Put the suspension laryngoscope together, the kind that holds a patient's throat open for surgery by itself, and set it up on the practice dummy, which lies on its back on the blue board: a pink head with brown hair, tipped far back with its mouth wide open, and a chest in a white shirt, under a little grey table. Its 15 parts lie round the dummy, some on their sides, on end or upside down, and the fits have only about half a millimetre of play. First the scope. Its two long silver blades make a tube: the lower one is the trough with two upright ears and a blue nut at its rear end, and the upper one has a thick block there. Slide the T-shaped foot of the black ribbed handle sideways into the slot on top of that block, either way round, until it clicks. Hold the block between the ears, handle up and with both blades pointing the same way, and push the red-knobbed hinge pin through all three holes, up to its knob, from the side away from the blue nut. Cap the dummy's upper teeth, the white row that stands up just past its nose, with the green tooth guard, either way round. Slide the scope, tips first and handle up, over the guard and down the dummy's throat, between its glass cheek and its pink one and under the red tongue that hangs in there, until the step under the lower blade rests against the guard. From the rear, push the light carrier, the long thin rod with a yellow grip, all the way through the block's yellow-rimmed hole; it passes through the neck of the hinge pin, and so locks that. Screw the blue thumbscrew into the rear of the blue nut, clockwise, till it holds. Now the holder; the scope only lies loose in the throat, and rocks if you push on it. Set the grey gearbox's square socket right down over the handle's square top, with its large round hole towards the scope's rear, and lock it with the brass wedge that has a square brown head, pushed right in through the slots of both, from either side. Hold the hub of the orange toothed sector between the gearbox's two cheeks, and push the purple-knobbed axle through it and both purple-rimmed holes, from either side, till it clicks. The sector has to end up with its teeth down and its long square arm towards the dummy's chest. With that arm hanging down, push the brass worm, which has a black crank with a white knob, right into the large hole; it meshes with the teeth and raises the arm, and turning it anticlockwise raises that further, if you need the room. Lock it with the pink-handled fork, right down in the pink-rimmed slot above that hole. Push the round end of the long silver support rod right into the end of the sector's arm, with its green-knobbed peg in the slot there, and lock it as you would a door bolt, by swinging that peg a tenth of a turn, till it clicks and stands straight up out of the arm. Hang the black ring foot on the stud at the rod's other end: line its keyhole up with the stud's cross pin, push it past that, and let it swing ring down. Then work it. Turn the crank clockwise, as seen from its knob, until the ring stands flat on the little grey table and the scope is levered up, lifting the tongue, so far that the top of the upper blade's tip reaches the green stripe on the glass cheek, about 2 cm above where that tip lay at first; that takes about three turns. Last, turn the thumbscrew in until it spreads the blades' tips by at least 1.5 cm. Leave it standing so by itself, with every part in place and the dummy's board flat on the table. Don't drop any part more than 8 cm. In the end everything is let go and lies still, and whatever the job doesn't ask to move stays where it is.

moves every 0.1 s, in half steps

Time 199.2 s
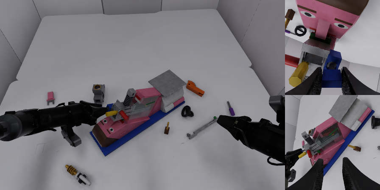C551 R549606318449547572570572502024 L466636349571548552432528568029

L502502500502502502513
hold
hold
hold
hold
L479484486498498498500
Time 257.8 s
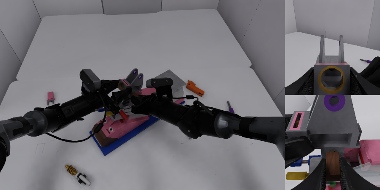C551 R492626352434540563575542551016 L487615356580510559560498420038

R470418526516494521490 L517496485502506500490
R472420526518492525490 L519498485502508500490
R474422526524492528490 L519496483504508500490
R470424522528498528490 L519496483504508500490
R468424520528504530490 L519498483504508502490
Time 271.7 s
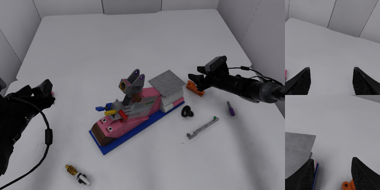C551 R549636392439535571574493567047 L433592336503524597595469505052

R548566498492492495500 L520512443486500471500
R542560495492492497500 L522510448488502473500
R545564491490492497500 L530510446488506473500
R547566490490492497500 L537510443488510471500
R543558489490492499500 L536508449490510473500
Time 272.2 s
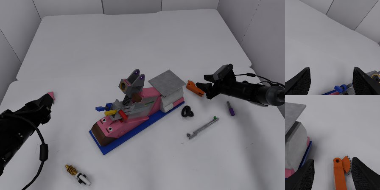C551 R560648391436541565569494572047 L437594324509533594586450510052

R545562485490492499500 L540508449490514475500
R541558483490492499500 L544506451492516477500
R537556483490494499500 L544502453494518479500
R527542488492496501500 L533502466497514486500
R512536495494496502500 L530498470499514488500
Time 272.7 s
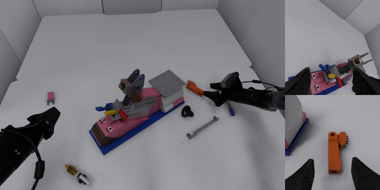C551 R568658389434545560566496575047 L444596315522536591577436506052

R504532500494496502500 L526498474499512490500
R500530502494498502500 L526496474499510492500
R500528502 L522498478498510494500
R500524502 L517498481500508494500
R500524502496498502500 L517498481500508496500
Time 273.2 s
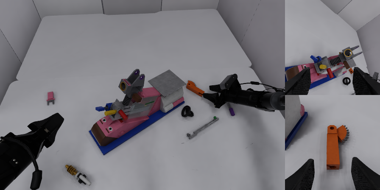C551 R568662389434546559565497576047 L448595311529534589572431503052

R500522502 L517498483500508494500
R500522500 L517498483500506494500
R500520500 L515498485500506496500
R500516498 L509498491
R500512498 L506498494
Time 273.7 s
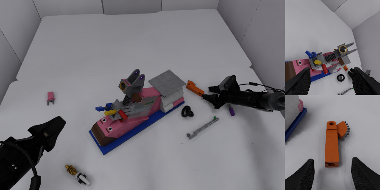C551 R568664390433547558564498576047 L450594309533533589569428502052

R500510498 L504500496
R500508498 L504500496
R500508498 L504500496
R500508498 L504500496
R500506498
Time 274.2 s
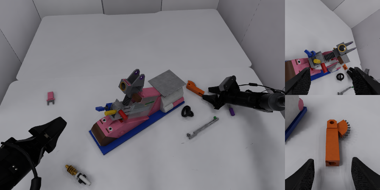C551 R568665390433547557564499577047 L451594308534533588569428500052

hold
hold
hold
R489508509
R483514517498502502500
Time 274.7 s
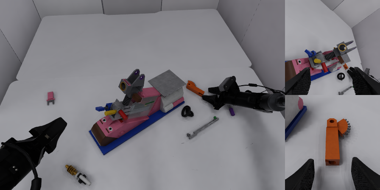C551 R568666390433547557564499576047 L451594308534533588570429500052

R478518520
R481512517
R483510515
R487510515
R487512515
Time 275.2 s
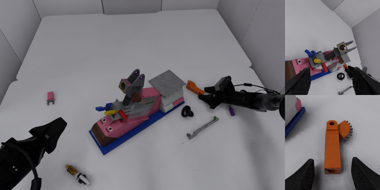C551 R565668393432546557564500577047 L451594308534533588570429500052

R487512515
R487512515
R487510515
R489508513
R493506510
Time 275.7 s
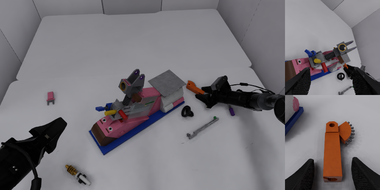C551 R563670395432546557564500577047 L451594308534533588570429500052

R498504506
R500504504498502498460
R500504504498502498460
R498502504498502498468
R498502502500502498481
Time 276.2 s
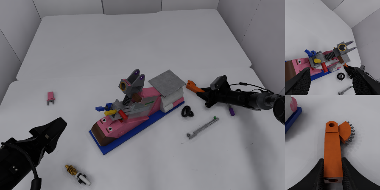C551 R562670395433547557565501576020 L451594308534533588570429500052

R498502500500500498481
R500502500500500498481
hold
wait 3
R500472502500504498490 L508496505496502496500
R498442506500506498490 L515494509492504493500
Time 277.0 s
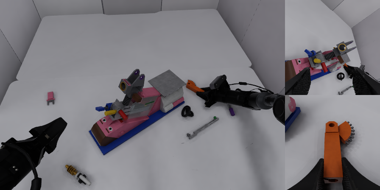C551 R562670396434547558566500575020 L451594308534533588570428500052

R493416508500508500490 L521492512491506491500
R492424505502506502490 L519492512491506491500
R489424513506512502490 L525496512487508491500
R488424519508520501490 L531500512483510487500
R490418527510524501490 L537500513481512483500
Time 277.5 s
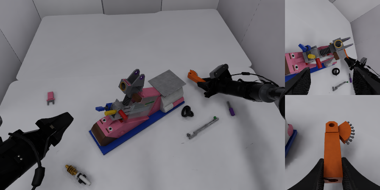C551 R561655399442548565573497568020 L455594311539538584565424504052

R490406529514528503490 L541500513477512480509
R490402525514532503490 L543498515477512480509
R492412519514528503490 L539498513479512482505
R493412512510530505490 L543500513477512482500
R494408506508534505490 L549500514473512480500
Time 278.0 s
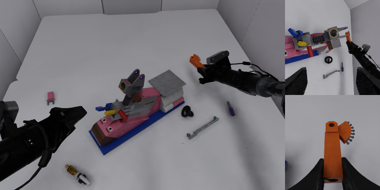C551 R560639404458544579586492550020 L462594314549544575557418511061

R494422502506530504490 L541500511477510482500
R489422485501530508490 L543500511475510480500
R486422469495532512490 L547500512475514480500
R490436471495526510490 L541496509479512482500
R483444461491522511490 L542498507479512482500
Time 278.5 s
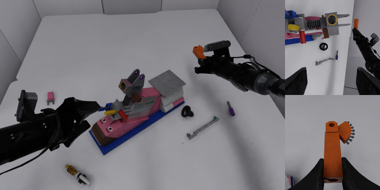C551 R557626400475545585595496531020 L469596317559549564549415521061

R476450446485520513490 L544498507475512482500
R476458446485518513490 L542498507477510482500
R471462440483514517490 L542498505477510482500
R467470433481510519490 L542498505477510482500
R465474429479508518490 L544498505477512482500
